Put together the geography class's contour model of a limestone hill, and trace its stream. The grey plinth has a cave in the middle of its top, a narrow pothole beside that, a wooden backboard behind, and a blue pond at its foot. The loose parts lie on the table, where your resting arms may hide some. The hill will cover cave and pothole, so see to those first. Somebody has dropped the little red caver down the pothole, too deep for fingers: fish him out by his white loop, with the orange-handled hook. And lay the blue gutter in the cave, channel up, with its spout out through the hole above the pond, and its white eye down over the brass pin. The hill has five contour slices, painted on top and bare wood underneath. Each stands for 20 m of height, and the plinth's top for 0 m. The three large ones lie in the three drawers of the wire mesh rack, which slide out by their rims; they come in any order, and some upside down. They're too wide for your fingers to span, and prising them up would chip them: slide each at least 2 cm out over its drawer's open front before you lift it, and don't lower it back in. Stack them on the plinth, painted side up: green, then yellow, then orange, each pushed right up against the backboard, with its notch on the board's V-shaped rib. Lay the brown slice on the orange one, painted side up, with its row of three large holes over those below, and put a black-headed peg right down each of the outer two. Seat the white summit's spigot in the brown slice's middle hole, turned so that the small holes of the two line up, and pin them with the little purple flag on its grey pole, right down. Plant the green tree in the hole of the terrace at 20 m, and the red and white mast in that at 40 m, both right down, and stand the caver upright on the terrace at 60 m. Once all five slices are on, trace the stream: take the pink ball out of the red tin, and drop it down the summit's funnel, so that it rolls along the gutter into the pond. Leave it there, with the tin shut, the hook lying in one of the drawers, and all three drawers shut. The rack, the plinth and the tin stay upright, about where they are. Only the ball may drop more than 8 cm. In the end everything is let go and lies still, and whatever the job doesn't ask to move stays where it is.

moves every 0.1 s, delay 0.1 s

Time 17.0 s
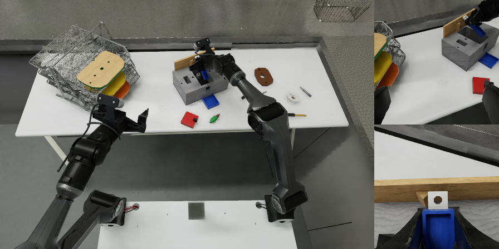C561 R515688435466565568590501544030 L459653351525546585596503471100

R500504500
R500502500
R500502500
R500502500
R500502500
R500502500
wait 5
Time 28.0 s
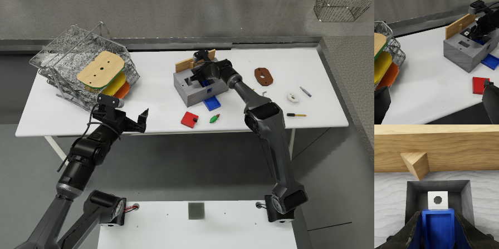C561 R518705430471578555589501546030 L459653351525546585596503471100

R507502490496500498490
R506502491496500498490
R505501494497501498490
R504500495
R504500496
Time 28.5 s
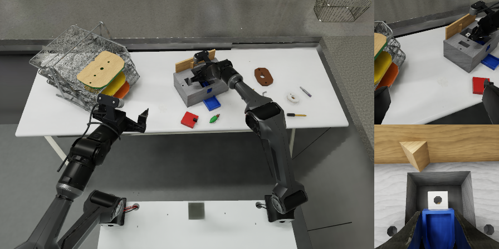C561 R518705428472580553589501545030 L459653351525546585596503471100

R504499496
R504499496
R503500497
R502501498
R502502499
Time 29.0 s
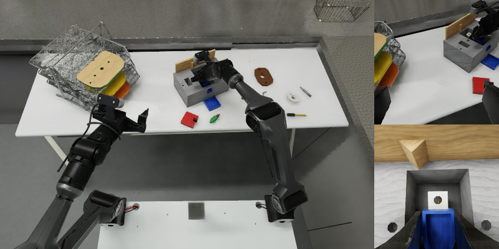C561 R519704427473581552589501545030 L459653351525546585596503471100

hold
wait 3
R500502500
R499504500499500499490
R499505500
R499506501
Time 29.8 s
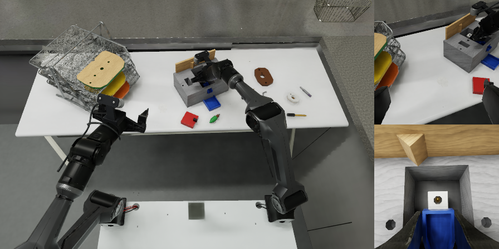C561 R520705427474582551589500545030 L459653351525546585596503471100

R498507501
R497509501
R497510502499499499490
R497511502497499499490
R497510502496500498490
R498509501496500498490
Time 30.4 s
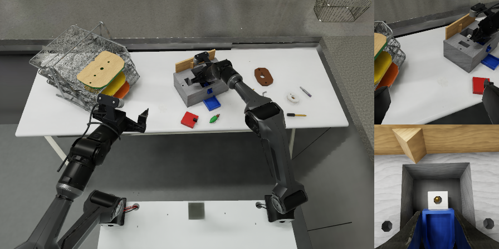C561 R519707427474583550589500545030 L459653351525546585596503471100

R498507500497500499490
R498505500
R498505500
R498505500
R498504501
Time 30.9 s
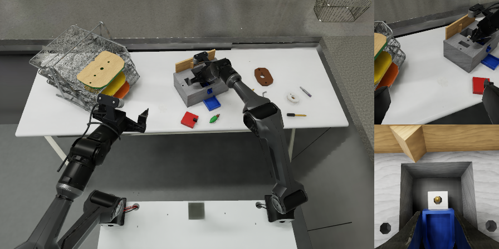C561 R519708427476584548589500545030 L459653351525546585596503471100

R499504500
R499504500
R499503500
R499503500
R499503500
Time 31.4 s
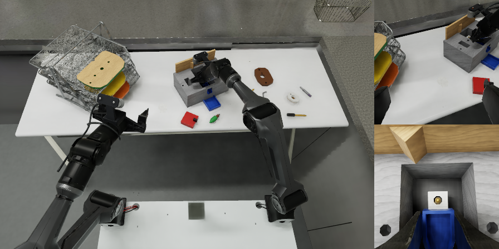C561 R519708427476584548589500545030 L459653351525546585596503471100

R499503500
R500502500
R499502500
R499502500
R500502500
R500502500
R500502500
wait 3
R500502500500500500514
R500501500500500500506
hold
R500503499
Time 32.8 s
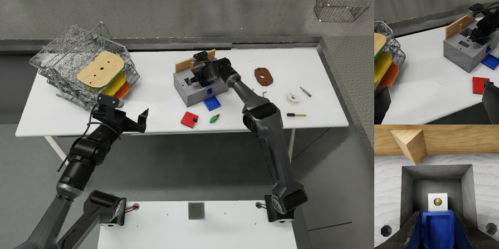C561 R519708428475584548589500545031 L459653351525546585596503471100

R500503499
R500503499
R502494497
R503486495
R504479492
R506471490
R508457486
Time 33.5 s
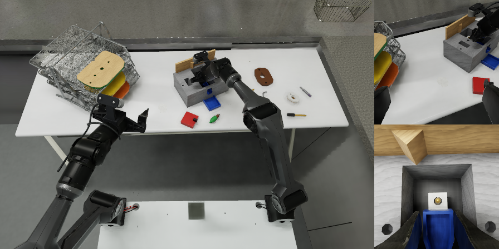C561 R519707427476584548589500545033 L459653351525546585596503471100

R509443484
R507449489
R505463494
R504475497
R504480498
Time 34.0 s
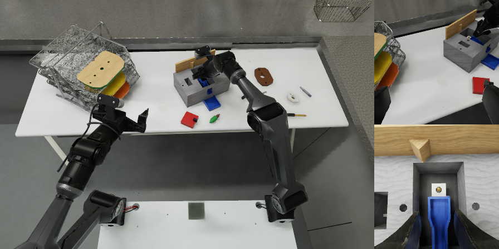C561 R521697423476585546589500546034 L459653351525546585596503471100

R504480499
R503480498
R503482499
R503487501
R502494501
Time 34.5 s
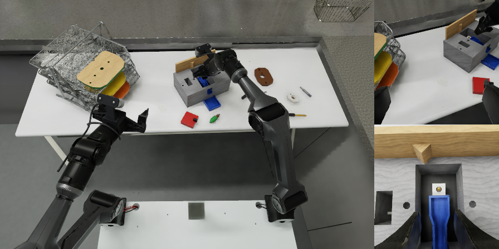C561 R521693423476585547589500546034 L459653351525546585596503471100

R502499501
hold
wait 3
R513500493498502499500
R527499486497505499500
R537499482496506498500
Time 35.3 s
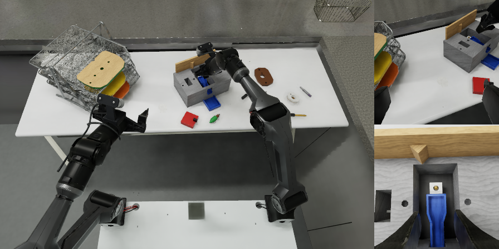C561 R524692421477585546590500544034 L459653351525546585596503471100

R527500489498505499500
R527503489498505499505
R530507485497506499505
R537510482496507498500
R527508488497506499500
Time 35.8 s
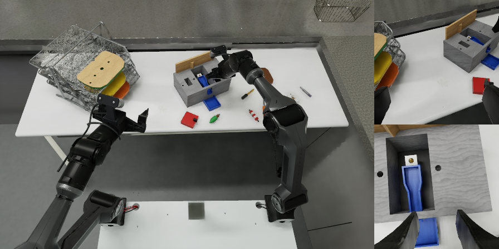C561 R537690415481588544593501537038 L459653351525546585596503471100

R527510488497506498500
R530514486496506498500
R537517483495507498500
R529515488496505498500
R528516487496506498506
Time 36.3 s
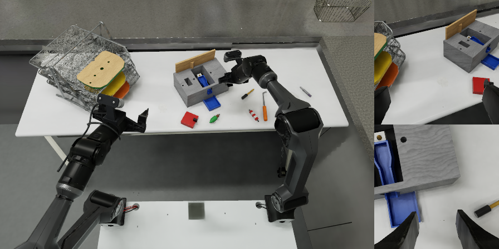C561 R550691408486590542596502528038 L459653351525546585596503471100

R531518484495507498506
R536521481495508498500
R528519487495506498500
R528520487495506498500
R531523484495507498500
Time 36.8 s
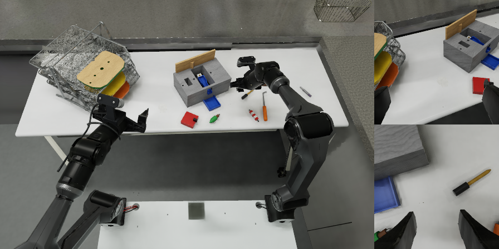C561 R562694403491591540598502518044 L459653351525546585596503471100

R538526481494509498500
R528523486494507498500
R528524486494507498500
R530527483493507498500
R534530481492508498500
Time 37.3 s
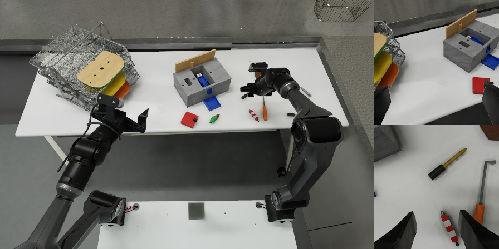C561 R574697397496592538600502507044 L459653351525546585596503471100

R527527484493507498500
R523526486493506499500
R520526487493505499500
R519526487493504499500
R515525488493504499500
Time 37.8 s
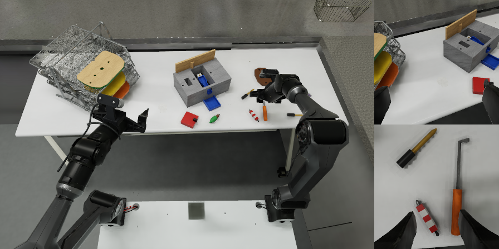C561 R584702393500594534600501496044 L459653351525546585596503471100

R513523489494503499500
R510522489494502499500
R510522490494502499500
R509521490493502499500
R509521490493502499500
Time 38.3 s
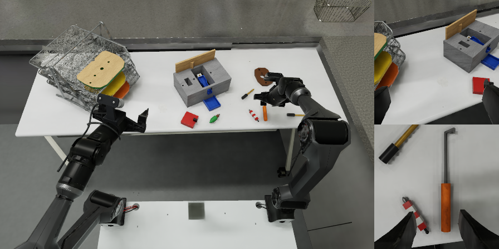C561 R589705391501594533600501492044 L459653351525546585596503471100

R509522489493502499500
R507522490493501500500
R504520491494500500500
R502519492494499499500
R500519493494499500500
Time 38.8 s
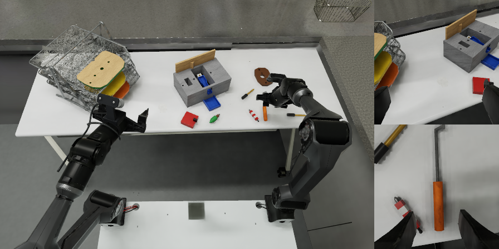C561 R591706390502595532599501489044 L459653351525546585596503471100

R500519493494499500500
R500519493494499500500
R500517493495499500500
R500512495496499500500
R500506498
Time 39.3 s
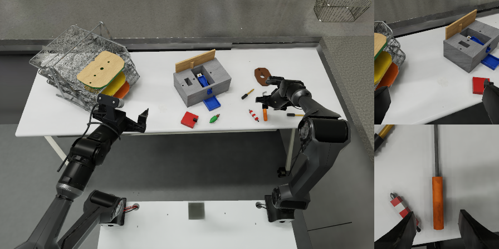C561 R591709388502596528599501490044 L459653351525546585596503471100

R500502499
hold
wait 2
R500510502500500500496
R500519504
R500523505
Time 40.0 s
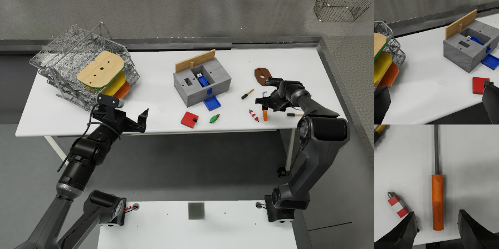C561 R591712388502596527599501490042 L459653351525546585596503471100

R499517503
R499514503
R499512503
R499512503
R499510502
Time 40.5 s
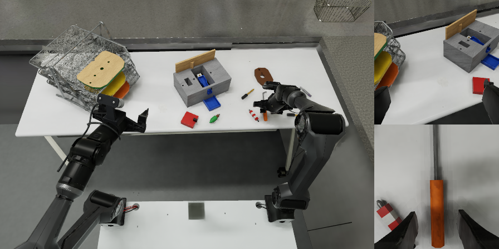C561 R592719389502596527599501490041 L459653351525546585596503471100

R498509502
R498508502
R498509501
R498508501
R498505501
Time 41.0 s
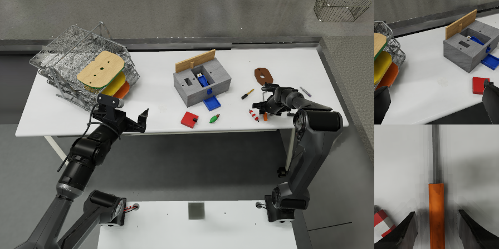C561 R592723390502596527599500490041 L459653351525546585596503471100

R498502501
R498500500
R498500500
R498500500
R498500500
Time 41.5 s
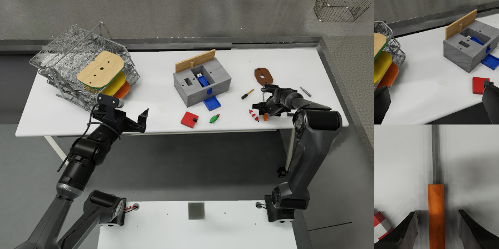C561 R592724390502596527599500490041 L459653351525546585596503471100

hold
hold
R499499500500500500467
R500499500500500500467
R500499500500500500482
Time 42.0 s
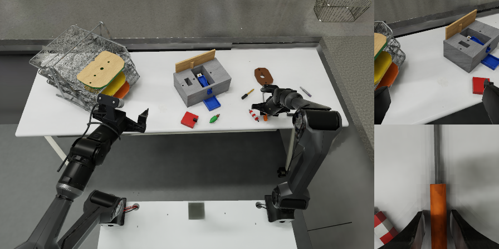C561 R591724390502596527599501490020 L459653351525546585596503471100

R500499500500500500494
R500499500500500500494
R500499500500500500494
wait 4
R501488500
R501476500
R499464501501501500490
R497457502502502501490
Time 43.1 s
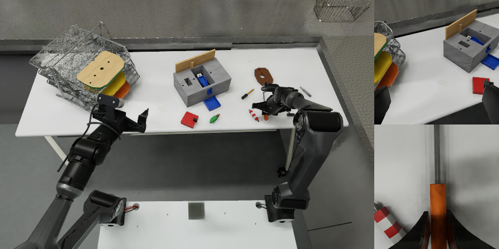C561 R591720390502596526600501490014 L459653351525546585596503471100

R489457505504507505490
R480459508506512510490
R473461510507516514490
R470462512508518516490
R470464513507518517490
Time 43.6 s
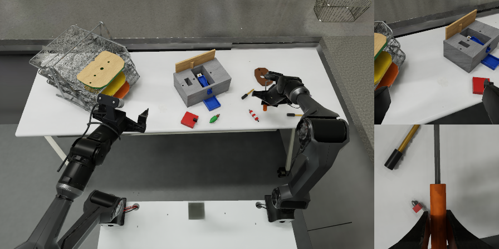C561 R585704392496594533597511478014 L459653351525546585596503471100

R470465513506518518490
R469466513505517519490
R468466513505517520490
R468467514504516520490
R468468515503516521490
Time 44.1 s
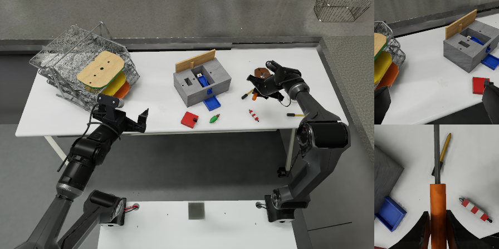C561 R572692396484590541583535457014 L459653351525546585596503471100

R467469514501515521490
R467469514500515522490
R467471514499515522490
R467474515498514523490
R466477515497514523490
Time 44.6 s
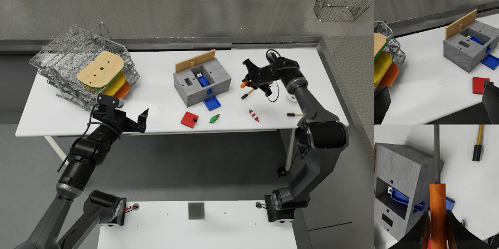C561 R560680401469584545560554441015 L459653351525546585596503471100

R466477515496513523490
R465476514495512523490
R465476514494512524490
R465476514493511524490
R465475514493511524490
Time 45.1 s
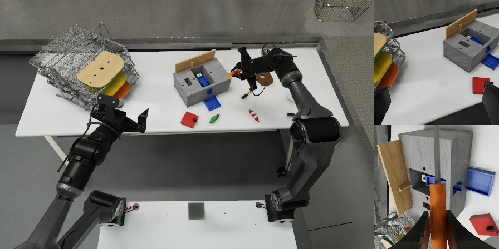C561 R547672405455577546531562428015 L459653351525546585596503471100

R465475513492510524490
R464474513491509524490
R464475512491508525490
R463475512490508525490
R463475511489507525490
